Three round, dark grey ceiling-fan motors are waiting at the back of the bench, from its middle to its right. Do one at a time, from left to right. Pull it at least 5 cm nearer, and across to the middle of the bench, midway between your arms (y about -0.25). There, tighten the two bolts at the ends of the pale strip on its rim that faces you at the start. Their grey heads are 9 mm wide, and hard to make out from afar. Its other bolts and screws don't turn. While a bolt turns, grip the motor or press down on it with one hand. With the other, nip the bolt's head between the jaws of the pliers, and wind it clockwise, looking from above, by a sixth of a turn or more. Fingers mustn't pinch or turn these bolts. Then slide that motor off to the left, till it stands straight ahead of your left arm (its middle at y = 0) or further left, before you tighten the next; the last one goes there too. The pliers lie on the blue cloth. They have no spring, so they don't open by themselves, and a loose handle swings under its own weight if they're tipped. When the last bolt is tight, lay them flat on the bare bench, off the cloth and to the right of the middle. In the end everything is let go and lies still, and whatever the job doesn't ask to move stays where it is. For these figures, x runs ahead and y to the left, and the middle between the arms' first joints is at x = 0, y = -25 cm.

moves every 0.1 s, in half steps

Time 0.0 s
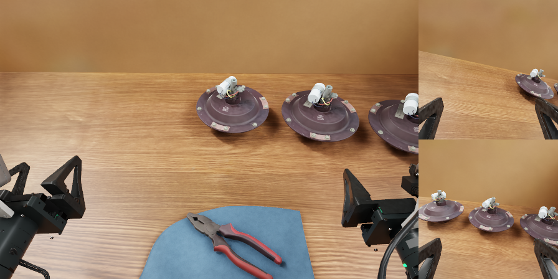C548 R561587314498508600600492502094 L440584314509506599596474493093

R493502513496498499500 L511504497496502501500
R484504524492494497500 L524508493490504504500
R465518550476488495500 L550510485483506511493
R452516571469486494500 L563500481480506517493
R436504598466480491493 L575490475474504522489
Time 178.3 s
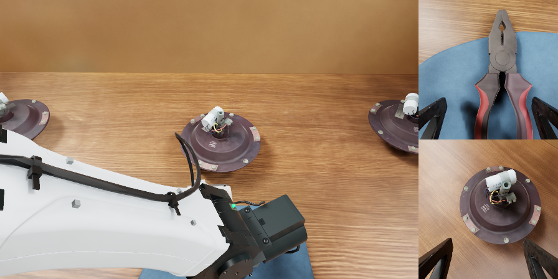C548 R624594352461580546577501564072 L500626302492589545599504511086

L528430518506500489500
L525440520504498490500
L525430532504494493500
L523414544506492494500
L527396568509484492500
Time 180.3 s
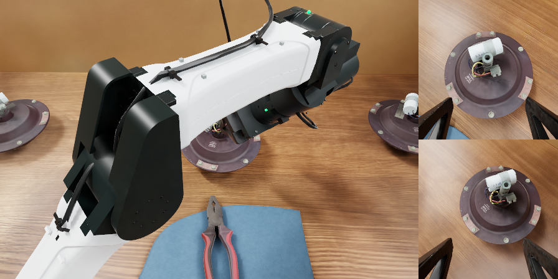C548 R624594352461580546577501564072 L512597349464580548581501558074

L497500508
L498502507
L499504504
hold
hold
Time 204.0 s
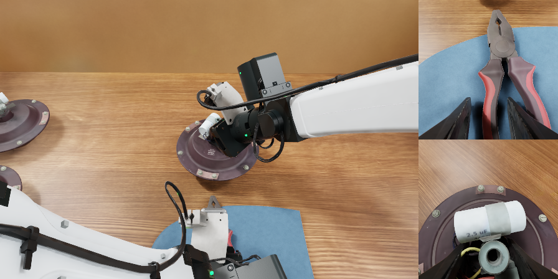C548 R501615355451573548568498573039 L498630298499576565600501500037

L500500500500500500463
L500500500500500500463
L500500500500500500486
L500500500500500500485
L500500500500500500485
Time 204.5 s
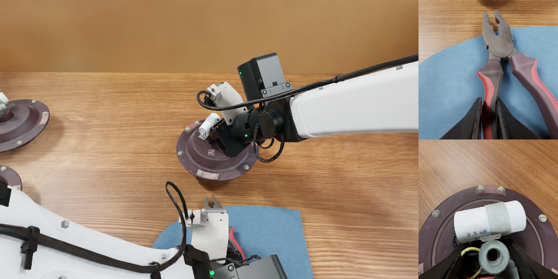C548 R501615355450573548568498573039 L498630298499576565600502500016

L500490500515500507490
L501478499529500513490
L500474497535500516490
L496474501534502515490
L489478508524510513490
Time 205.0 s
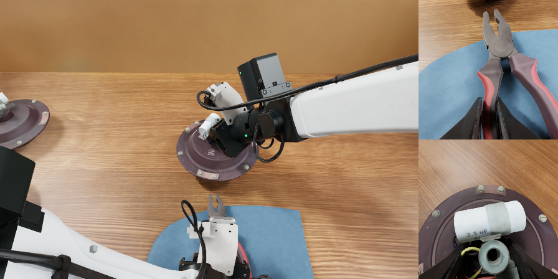C548 R501615355450573548568498574039 L499628297496568573600508498016

L481482512515520516490
L470484515509530521490
L462486512505536528490
L460486513501538530490
L463488513501536530490
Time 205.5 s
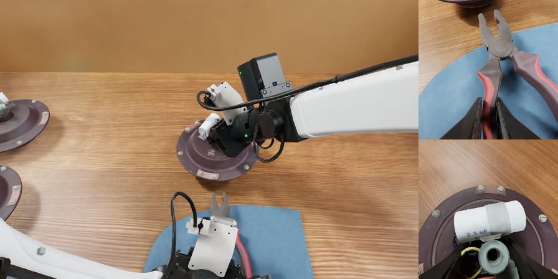C548 R501615355450573548568498574039 L497626298505567574597515479016

L466492513499532528490
L470494512500528525490
L472496508501520521490
L472498505503514517490
L473500504504508513490
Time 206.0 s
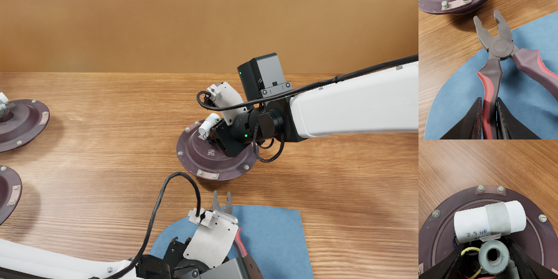C548 R501615355450573548568498574039 L496625300510569572592522466016

L474502502503506511490
L474502502503504511490
L474504502503502509490
L474504502503502509490
L477504502503500509490
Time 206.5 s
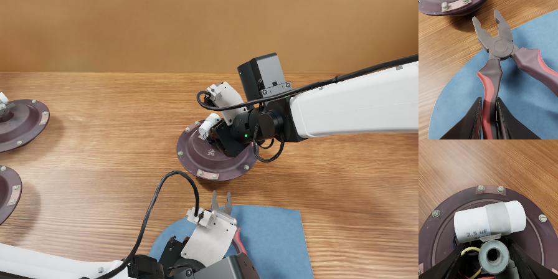C548 R501615355450573548568498574039 L495625300511569572590523464016

L480504502503500509490
L484504504503498509490
L486504503503498506490
L489504503503498506490
L489504503
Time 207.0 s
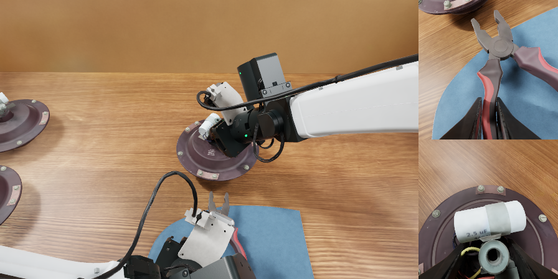C548 R501615355450573548568498574039 L494625299510569572590524463016

L494502503
L494502503
L497500503
hold
hold
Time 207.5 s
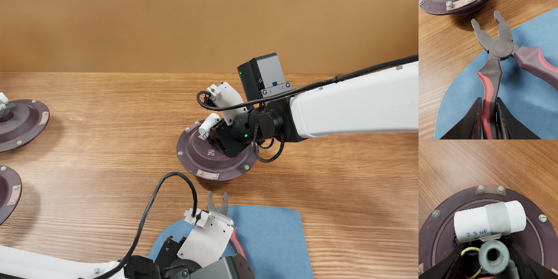C548 R501615355450573548568498574039 L493625300510568572590526464015

hold
hold
hold
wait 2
L504506499503502489490
L504510499507504482490
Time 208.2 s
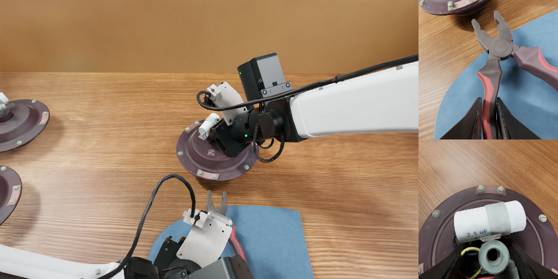C548 R501615355450573548568498574039 L493626300511567574591524465015

L499514496506504483490
L499512493504504490490
L503512492501498499490
L507512490500492506490
L516512488501480507490
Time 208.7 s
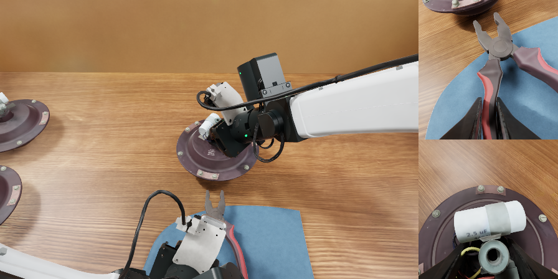C548 R501615355450573548568498574039 L493627301510563577593522470016

L520512486503472509490
L519512485503474503490
L514514486501478499490
L509514486497488497490
L507514487494494494490
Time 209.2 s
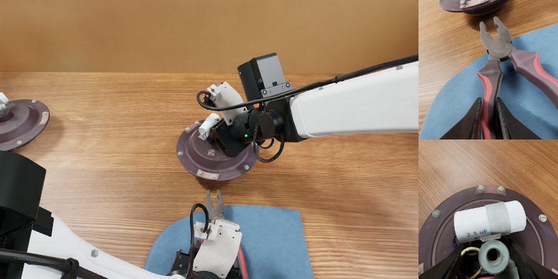C548 R501615355450573548568498574039 L495627300495559580595528485016

L504514487493498496490
L506512486493500496490
L507512487493502498490
L507512487493502498490
L507512487493502498490
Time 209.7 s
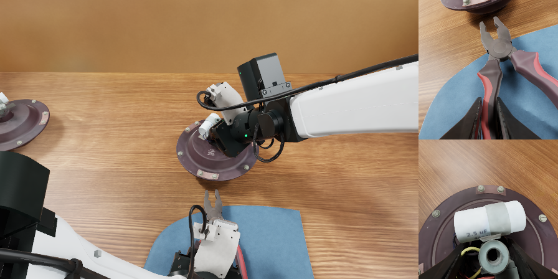C548 R501615355450573548568498574039 L495628300494559581595528487016

L507512487493504498490
L513504490495506483490
L516498493496508467490
L514482495496508467490
L520462498495508472490
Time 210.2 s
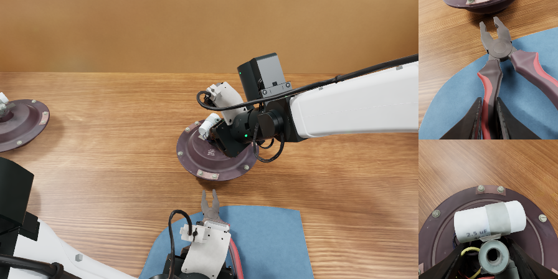C548 R501615355450573548568498574039 L493628300499558581596522485016

L527464493493506473490
L534468492496504470490
L529474484499502473490
L523476478499500476490
L524464479502500476490
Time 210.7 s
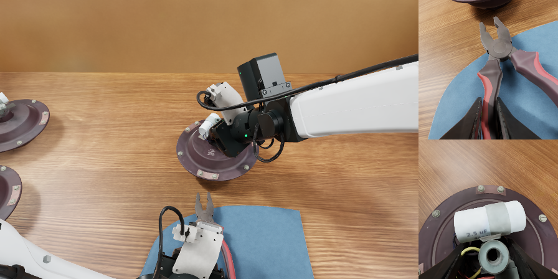C548 R501615355450573548568498574039 L490628299499561580595524483016

L530450479508498473490
L538434488512494475490
L545422495515490475490
L571414507515482472490
L589410512515476466490
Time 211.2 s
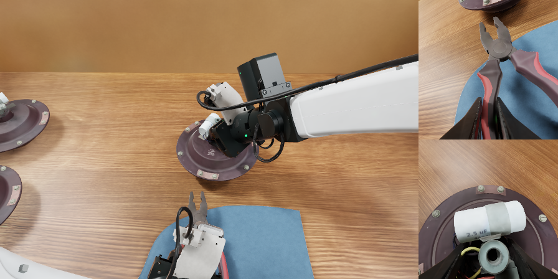C548 R501615355450573548568498574039 L488622297490558581592536486016

L594434515516470465490
L589462512516466468490
L576488510518470469490
L569498508520476464490
L557498504520484464490
